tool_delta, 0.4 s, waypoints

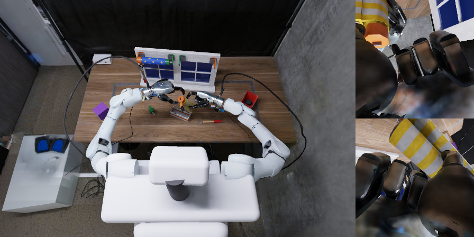R 51 1111 677, -83 51 -23, 31 8 -95, 40, tips -25 -136 245, -24 -189 246, -5 -142 145, 20 -138 143, 37 -147 131. L -7 1028 666, 66 75 -3, 56 -47 68, 52, tips -47 136 233, -47 199 231, -20 155 132, 0 156 130, 15 166 116. Camera 1308, -1 89 46, 100 2 0

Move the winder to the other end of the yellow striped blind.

R500500500500500500474t500500500i500500500r500500500 L498499512501499500488t501503499i501497500
